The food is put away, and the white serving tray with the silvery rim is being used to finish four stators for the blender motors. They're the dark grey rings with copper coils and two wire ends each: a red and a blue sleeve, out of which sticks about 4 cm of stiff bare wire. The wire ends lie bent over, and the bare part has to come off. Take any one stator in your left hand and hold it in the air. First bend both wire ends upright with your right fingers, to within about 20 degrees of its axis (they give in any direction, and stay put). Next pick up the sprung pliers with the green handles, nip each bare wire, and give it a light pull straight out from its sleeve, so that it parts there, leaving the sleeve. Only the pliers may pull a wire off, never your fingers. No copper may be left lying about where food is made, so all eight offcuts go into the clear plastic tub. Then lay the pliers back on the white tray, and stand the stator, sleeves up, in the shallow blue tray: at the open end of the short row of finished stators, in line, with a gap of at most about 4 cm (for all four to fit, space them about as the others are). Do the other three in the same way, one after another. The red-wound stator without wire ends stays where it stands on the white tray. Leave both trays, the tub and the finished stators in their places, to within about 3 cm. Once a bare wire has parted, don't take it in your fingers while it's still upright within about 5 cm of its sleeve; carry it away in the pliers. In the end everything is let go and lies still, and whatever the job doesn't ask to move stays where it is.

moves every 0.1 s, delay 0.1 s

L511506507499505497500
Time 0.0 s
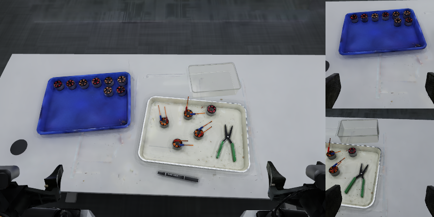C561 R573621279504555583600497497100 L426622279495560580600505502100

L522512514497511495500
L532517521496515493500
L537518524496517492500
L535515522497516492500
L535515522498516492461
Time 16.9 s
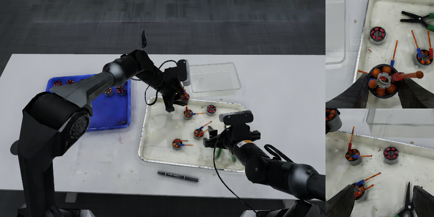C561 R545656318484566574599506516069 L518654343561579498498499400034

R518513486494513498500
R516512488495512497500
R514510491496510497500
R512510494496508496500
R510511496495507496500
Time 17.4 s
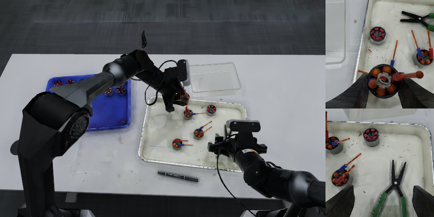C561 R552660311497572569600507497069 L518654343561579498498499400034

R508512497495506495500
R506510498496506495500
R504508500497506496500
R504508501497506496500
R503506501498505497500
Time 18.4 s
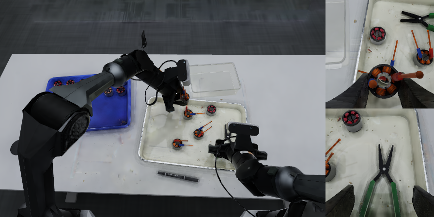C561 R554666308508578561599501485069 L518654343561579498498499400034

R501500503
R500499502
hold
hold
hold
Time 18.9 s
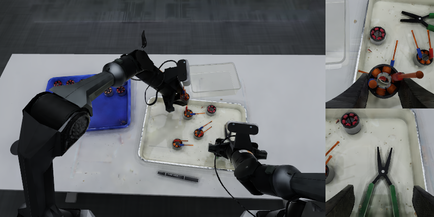C561 R555666309510578562599500484069 L518654343561579498498499400034

hold
R500507501
R501514501
R501519501
R502521500
R503522500
R504522500
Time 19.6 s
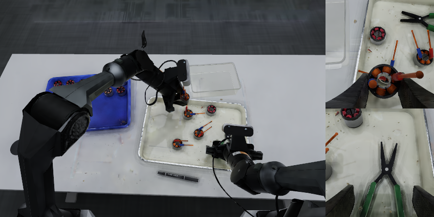C561 R554672310509578562599499487069 L518654343561579498498499400034

R505519500
R505517499
R505510499
R505505498
R506502498500501500475
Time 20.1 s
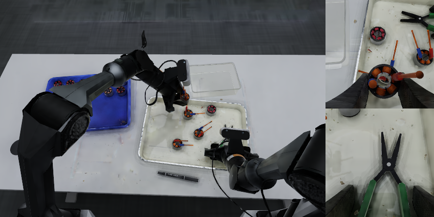C561 R553678310509578562599499486069 L518654343561579498498499400034

R506501497500501500475
R506501497500501500486
R506501497
R505501498
R504501499
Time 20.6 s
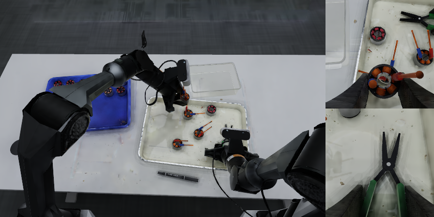C561 R554678310509577563599500486048 L518654343561579498498499400034

R500489500501497501506
R496478502502493502500
R490468505502485502500
R485465506502480502500
R480464508502477501500
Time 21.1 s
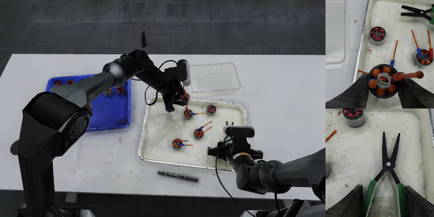C561 R554672311503576565600502494048 L518654343561579498498499400034

R476464509503475500500
R473462511504474500500
R471460513504474500500
R471459513504474499500
R470459513504473499500
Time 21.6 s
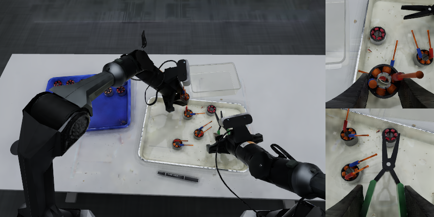C561 R547659315482574564597502525048 L518654343561579498498499400034

R471459513503473499500
R472459513503473499500
R473460513502475500500
R473461513502478502500
R480472509501486503500
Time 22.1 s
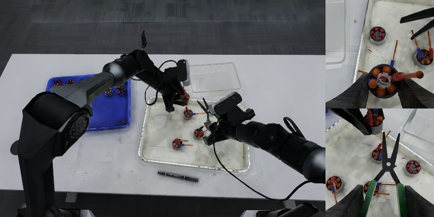C561 R537646320464574557584499555048 L518654343561579498498499400034

R487484504500492502500
R493493501500496501500
R495494500
R495493501
R495493501
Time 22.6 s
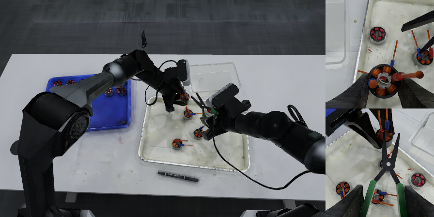C561 R534642322458573554579501561048 L518654343561579498498499400034

R496494501
R497496500
R498498500
hold
hold
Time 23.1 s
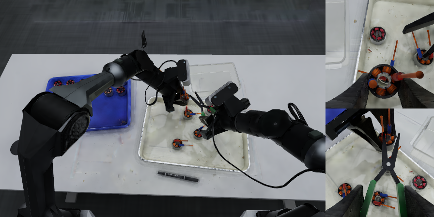C561 R533640322457573553578501562048 L518654343561579498498499400034

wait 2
R493502503
R487504506
R485505511
R486504515
R496502515
R505500514
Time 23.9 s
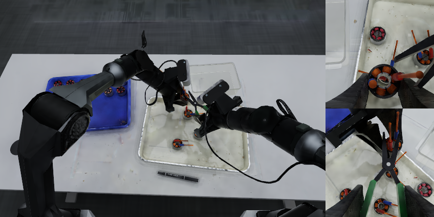C561 R528642325456573552577501564048 L518654343561579498498499400034

R507500510501502500490
R505501506
R502502502500501500460
R502502502499501500460
R502502502499501500471
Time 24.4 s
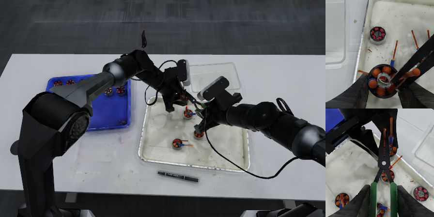C561 R529641327457573553577500563030 L518654343561579498498499400034

R501502501499501500471
R502501501500501500471
R501494501
R501486501
R501479501
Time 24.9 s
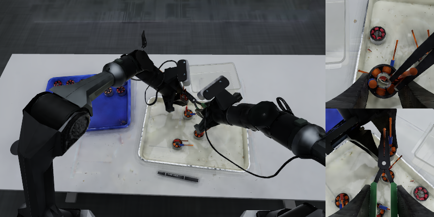C561 R529641327457573553578500563030 L518654343561579498498499400034

R501474501
R501478501
R501486501
R501493500
R501494499
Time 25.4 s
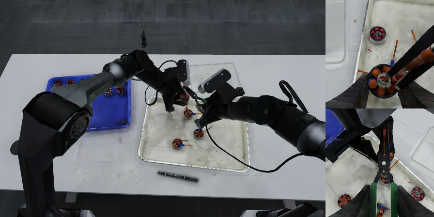C561 R529636328458574553578501562030 L518654344561579498498499400034

R501494500
R500494500
R500495500
R500497500
hold
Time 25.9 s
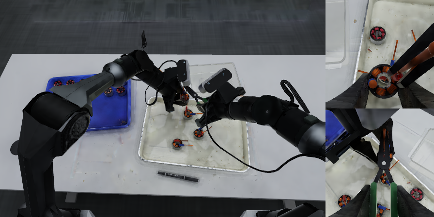C561 R530635328457573553578500562030 L518654344561579498498499400034

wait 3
R503501500
R507502501499500499490
R513507513496503497490
R517511525493505496490
R513510523494504497490
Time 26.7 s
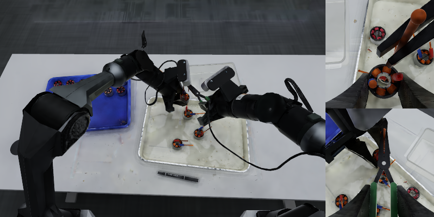C561 R531634329458573553579500562029 L518654344561579498498499400034

R514515526491505496490
R514518529488506495490
R516521535486508494490
R517524536485509494490
R517527535484510493490
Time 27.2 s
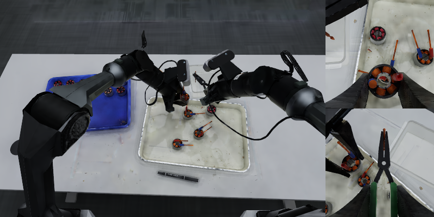C561 R538638343468582547584502554029 L518654344561579498498499400034

R516527531484509494490
R516530529484509493490
R516532529484509492490
R515531526486509493490
R515534523485510492490
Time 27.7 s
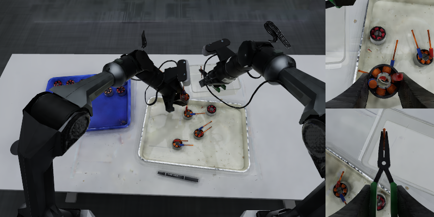C561 R543648357481592533590503543029 L518654344561579498498499400034

R514537522485510492490
R512534517487509493490
R509531509491506495490
R506528504494503497490
R504520501496502499515
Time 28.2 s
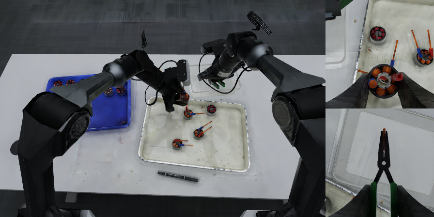C561 R547659365492597521594501533029 L518654344561579498498499400034

R503513500497501499515
R502508500499501499513
R502506500
R502506499
R501506499
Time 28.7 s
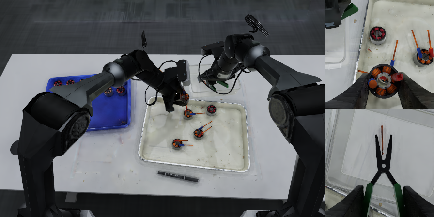C561 R548662365493598519595501532046 L518654344561579498498499400034

R501506499
R500500494499499502500
R499493488500498504500
R498488477506494508500
R495482470512489511500
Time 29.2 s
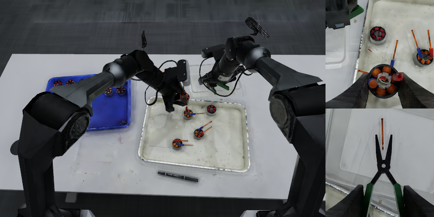C561 R549663362492598517595502533046 L518654344561579498498499400034

R493480466518486512500
R492481465520485511500
R494485477516490507500
R492484477515491505500
R490481474514490505500
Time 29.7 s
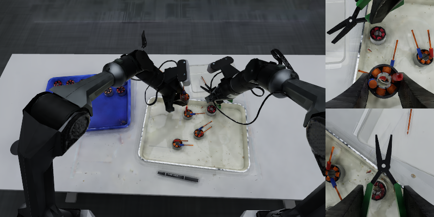C561 R547658348475591532587507549046 L518654344561579498498499400034

R490482473513490505500
R486479472513488506500
R484476472514488506500
R484477475513488506500
R480474476513487508500
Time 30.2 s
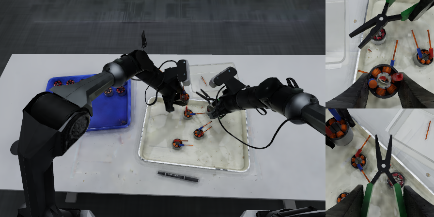C561 R542651336463583541578504562046 L518654344561579498498499400034

R476471475514485509500
R475471481512487509500
R476474487509489509500
R483483493505494507500
R488489494502496505500
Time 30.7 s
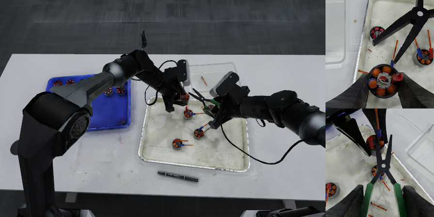C561 R536642331450572548569499573046 L518654344561579498498499400034

R492494495501497503500
R493495495501497502500
R493495495501497502500
R493495495500498502500
R495496496
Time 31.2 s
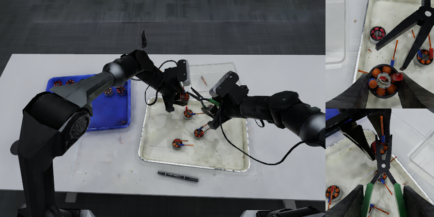C561 R535641330448571548568499574046 L518654344561579498498499400034

R497498497
R499499499
hold
hold
hold
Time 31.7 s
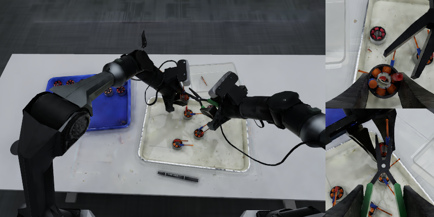C561 R534640329447570547566500575046 L518654344561579498498499400034

R497503507
R494505514
R491505518
R491504520
R495503516
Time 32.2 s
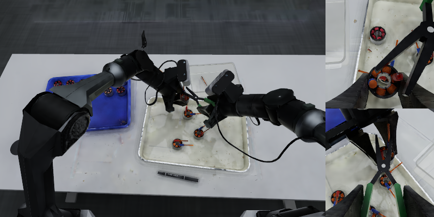C561 R531641331445570546566502575046 L518654344561579498498499400034

R499502512
R501502508501501499460
R502502507501501499460
R502502506501501499466
R501503504500500500471
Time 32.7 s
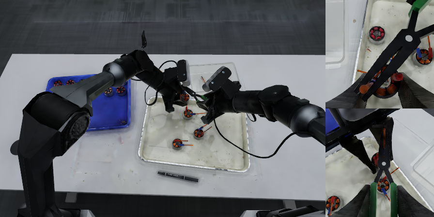C561 R530641334446570547567501575029 L518654343561579497498498400034

R500502503500500500471
R501502502500500500471
R501494501
R501486501
R500480500
